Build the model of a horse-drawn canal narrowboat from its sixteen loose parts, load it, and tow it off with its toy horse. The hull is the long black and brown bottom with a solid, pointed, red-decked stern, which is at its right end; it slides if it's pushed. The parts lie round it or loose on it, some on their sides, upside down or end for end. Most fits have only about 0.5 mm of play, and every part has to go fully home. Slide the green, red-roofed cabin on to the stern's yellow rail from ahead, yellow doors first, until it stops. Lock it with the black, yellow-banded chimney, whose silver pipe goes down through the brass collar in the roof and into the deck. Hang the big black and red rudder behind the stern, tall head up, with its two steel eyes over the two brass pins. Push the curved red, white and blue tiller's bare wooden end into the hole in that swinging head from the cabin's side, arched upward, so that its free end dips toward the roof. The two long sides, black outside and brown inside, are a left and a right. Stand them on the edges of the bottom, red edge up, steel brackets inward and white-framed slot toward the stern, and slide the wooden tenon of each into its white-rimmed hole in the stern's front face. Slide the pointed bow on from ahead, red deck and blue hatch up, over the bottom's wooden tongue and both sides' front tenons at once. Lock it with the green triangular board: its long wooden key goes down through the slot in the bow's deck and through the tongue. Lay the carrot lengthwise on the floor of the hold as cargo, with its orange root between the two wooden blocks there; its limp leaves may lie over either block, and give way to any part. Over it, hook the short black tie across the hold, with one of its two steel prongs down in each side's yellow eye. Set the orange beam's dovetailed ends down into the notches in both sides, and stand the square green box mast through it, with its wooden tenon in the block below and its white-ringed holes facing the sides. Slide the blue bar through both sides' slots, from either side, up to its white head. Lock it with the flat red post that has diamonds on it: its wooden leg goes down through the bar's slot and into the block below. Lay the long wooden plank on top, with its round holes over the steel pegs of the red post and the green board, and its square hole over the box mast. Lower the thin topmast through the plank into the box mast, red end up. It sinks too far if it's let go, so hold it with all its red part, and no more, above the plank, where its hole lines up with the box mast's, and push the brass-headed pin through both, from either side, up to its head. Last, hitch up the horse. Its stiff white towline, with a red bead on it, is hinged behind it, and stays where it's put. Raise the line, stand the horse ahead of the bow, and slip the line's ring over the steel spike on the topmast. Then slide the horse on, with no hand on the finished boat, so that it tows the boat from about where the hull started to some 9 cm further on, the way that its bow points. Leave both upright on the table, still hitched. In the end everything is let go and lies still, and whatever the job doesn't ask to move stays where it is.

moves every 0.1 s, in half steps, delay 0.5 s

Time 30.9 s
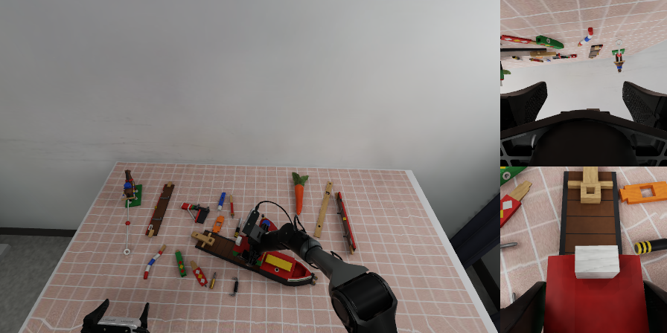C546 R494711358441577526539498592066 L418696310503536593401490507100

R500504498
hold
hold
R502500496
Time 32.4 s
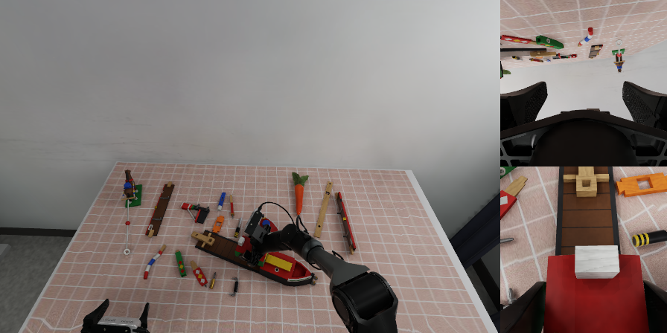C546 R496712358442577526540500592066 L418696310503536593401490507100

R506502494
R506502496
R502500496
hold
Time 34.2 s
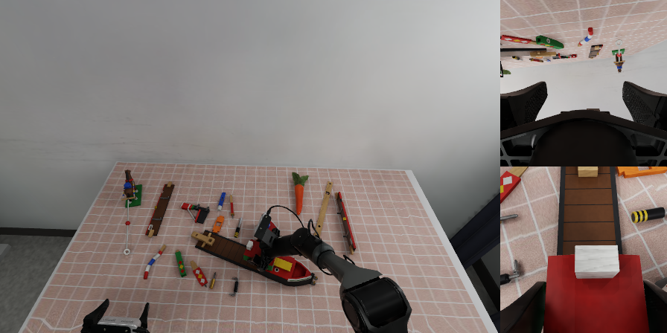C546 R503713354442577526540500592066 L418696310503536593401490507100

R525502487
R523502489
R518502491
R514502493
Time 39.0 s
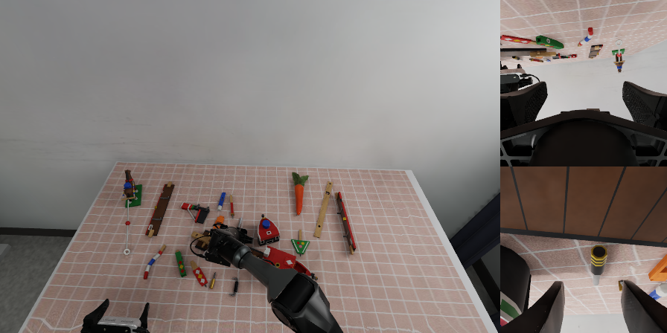C546 R489718375517578560403502525041 L418696310503536593401490507100

R490498502
R492500500
R496502498
hold
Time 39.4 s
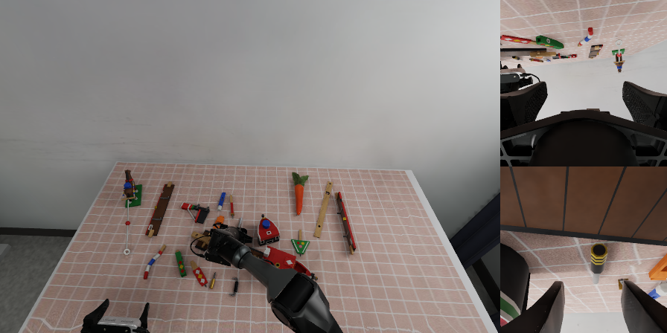C546 R489717376517578561403502525041 L418696310503536593401490507100

hold
hold
hold
R506526510
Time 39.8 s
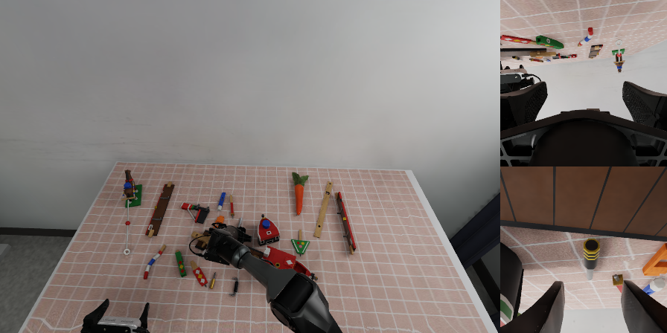C546 R487717377516577562403501523041 L418696310503536593401490507100

R511550521
R511558525
R515556525
R515536521
R511518517
R509510512
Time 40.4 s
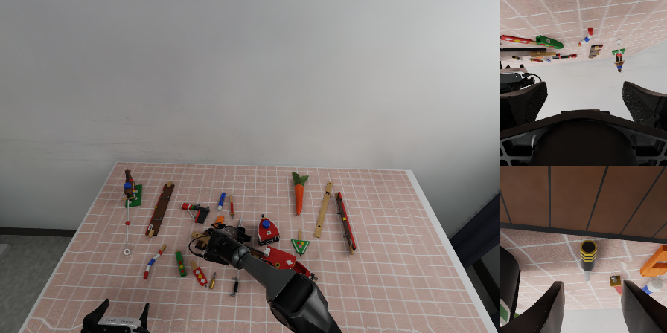C546 R486718377515576563402501522041 L418696310503536593401490507100

R508510508
R508510506
R510510506
R510510506
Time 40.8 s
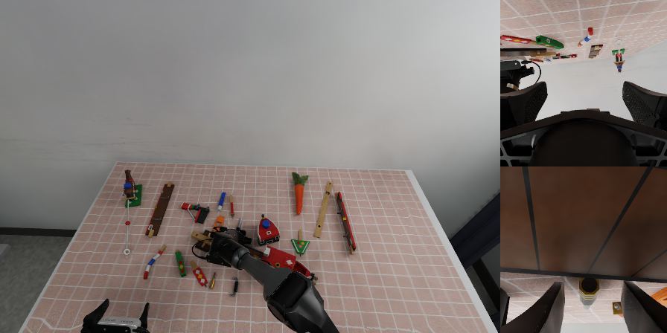C546 R487726380515577562402502521041 L418696310503536593401490507100

R510510504
R510508504
R508508502
R508508500498504500460
R506508500498502500460
R504508496498502500475
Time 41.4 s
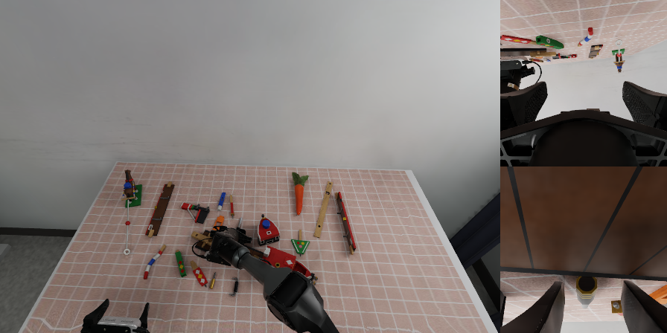C546 R487726381514576563402501521041 L418696310503536593401490507100

R500506494498500500488
R500506494498500500488
R500506494498500500488
R500490494
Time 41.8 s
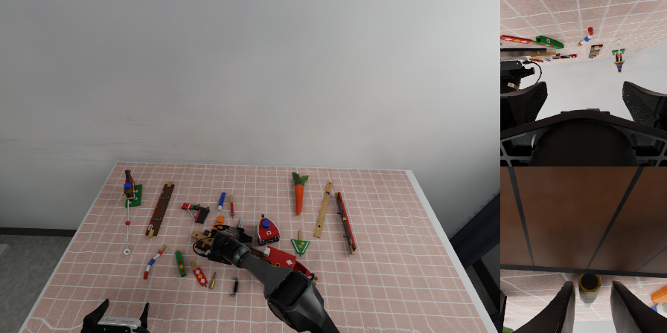C546 R488726382515576563402500522019 L418696310503536593401490507100

R500472492
R500454492
R500434494
R498438498
R494442504
R490448508506500504490
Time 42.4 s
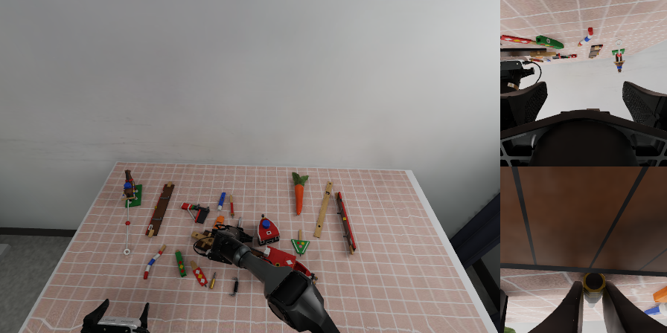C546 R488726382515576563403500522013 L418696310503536593401490507100

R490454508506500504490
R490458508506498504490
R492464506506498502490
R494468504
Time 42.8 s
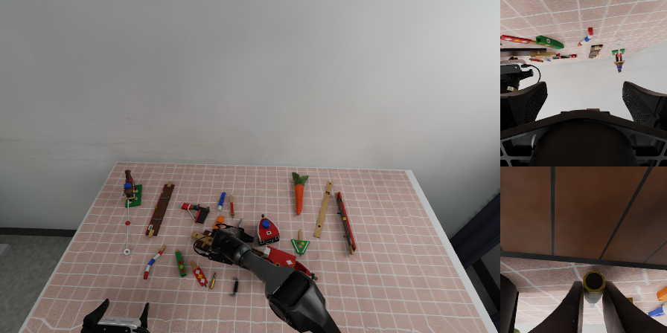C546 R489724380516578560403502523013 L418696310503536593401490507100

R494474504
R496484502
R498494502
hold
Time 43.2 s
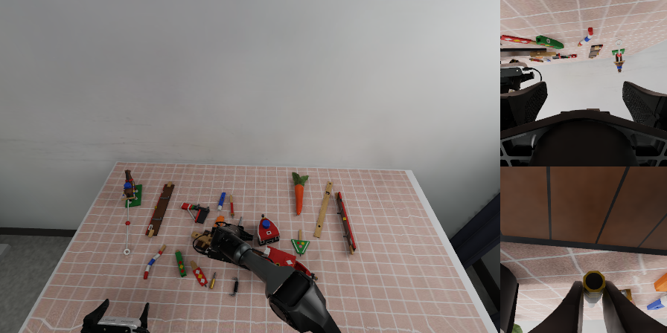C546 R489722381516578560403502524013 L418696310503536593401490507100

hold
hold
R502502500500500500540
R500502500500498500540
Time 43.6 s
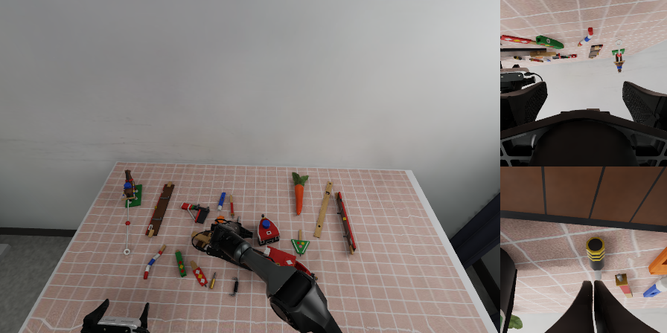C546 R488718381515577562403500524000 L418696310503536593401490507100

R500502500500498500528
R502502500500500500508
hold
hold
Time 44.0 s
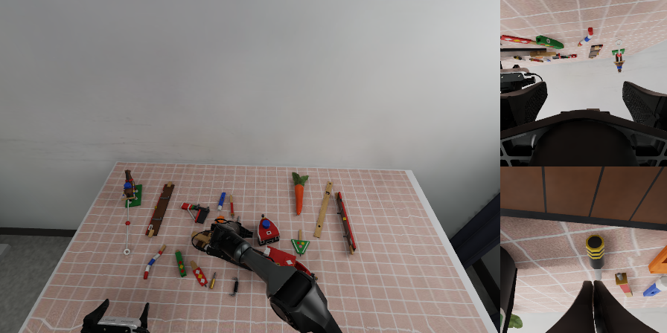C546 R488718381515577562403500524006 L418696310503536593401490507100

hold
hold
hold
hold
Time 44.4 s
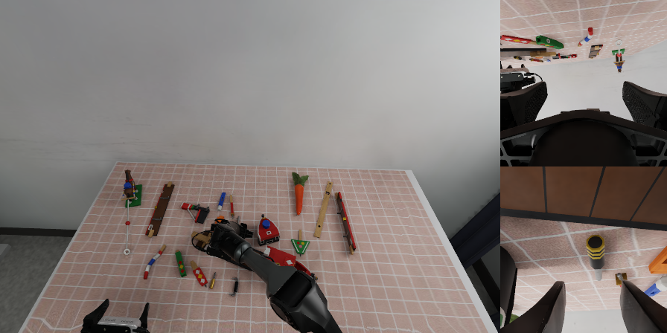C546 R489718381515577562403500524040 L418696310503536593401490507100

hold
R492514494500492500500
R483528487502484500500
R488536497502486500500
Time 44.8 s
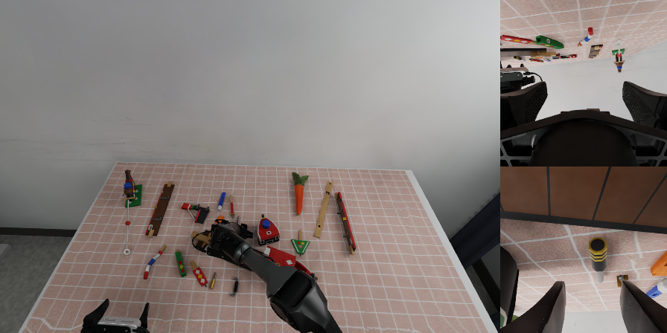C546 R489719381516577562403501524040 L418696310503536593401490507100

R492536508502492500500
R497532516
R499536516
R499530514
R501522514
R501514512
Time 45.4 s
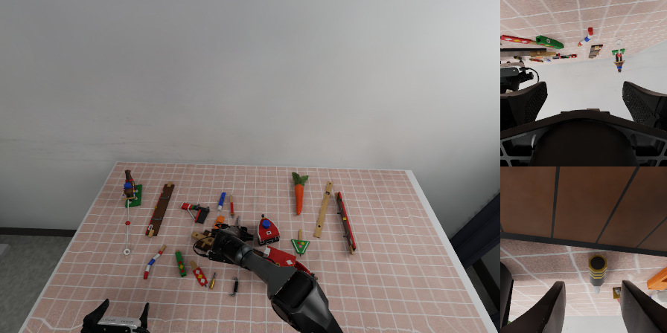C546 R488722380512577563402501518040 L418696310503536593401490507100

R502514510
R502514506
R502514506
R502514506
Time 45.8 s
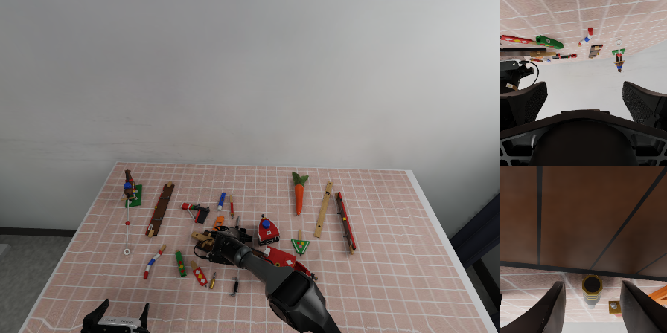C546 R487726381512576563401502516040 L418696310503536593401490507100

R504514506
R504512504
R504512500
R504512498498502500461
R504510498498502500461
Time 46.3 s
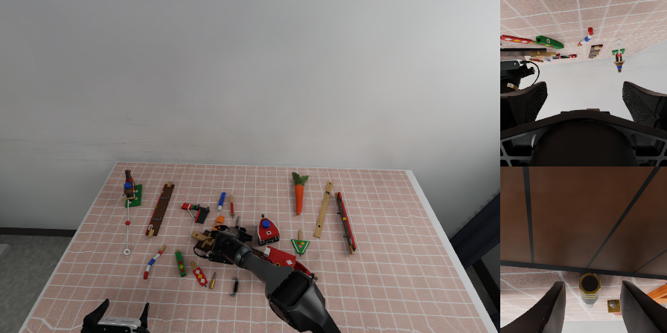C546 R487726382511576564401501516040 L418696310503536593401490507100

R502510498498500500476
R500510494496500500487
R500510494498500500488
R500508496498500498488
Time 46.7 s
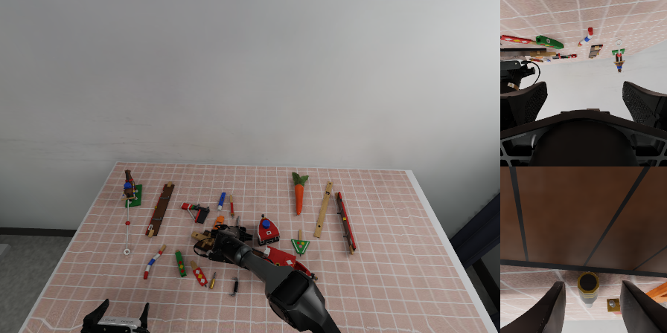C546 R487726383511576564401500516032 L418696310503536593401490507100

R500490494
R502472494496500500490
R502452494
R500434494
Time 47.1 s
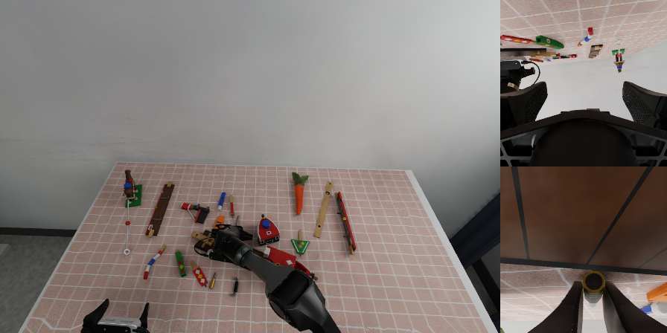C546 R487726383511576565401500517014 L418696310503536593401490507100

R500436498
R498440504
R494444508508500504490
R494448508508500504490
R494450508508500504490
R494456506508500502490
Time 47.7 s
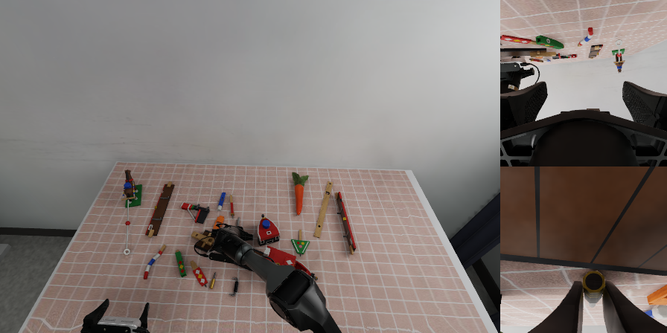C546 R488726382512578561401502517014 L418696310503536593401490507100

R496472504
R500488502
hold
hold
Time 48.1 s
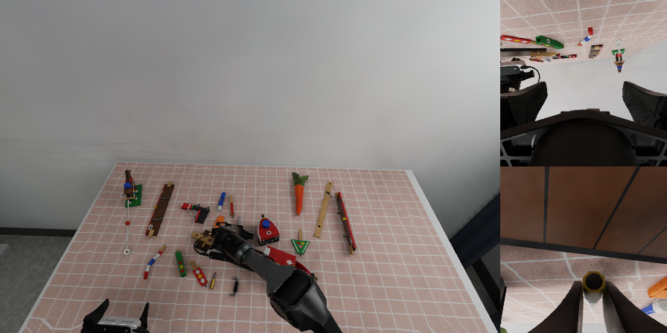C546 R488723382512578561402502517013 L418696310503536593401490507100

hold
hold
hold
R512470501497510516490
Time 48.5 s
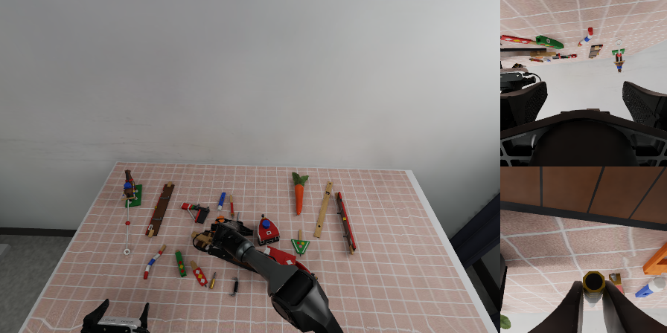C546 R488719383512577563402500518013 L418696310503536593401490507100

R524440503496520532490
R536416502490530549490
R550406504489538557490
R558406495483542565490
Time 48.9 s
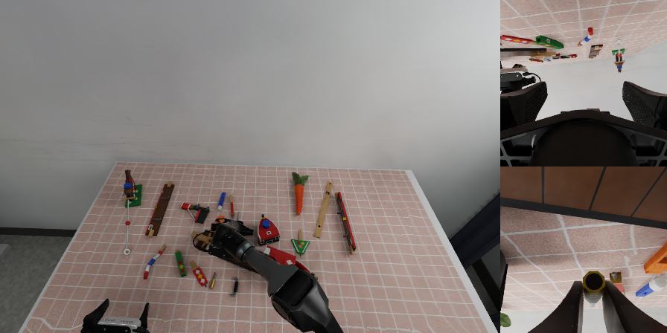C546 R488718383512577563402500518013 L418696310503536593401490507100

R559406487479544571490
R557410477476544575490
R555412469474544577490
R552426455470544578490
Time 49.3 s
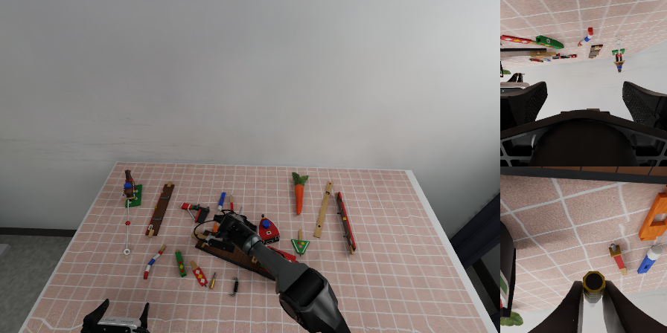C546 R491707383505579561405485527013 L418696310503536593401490507100

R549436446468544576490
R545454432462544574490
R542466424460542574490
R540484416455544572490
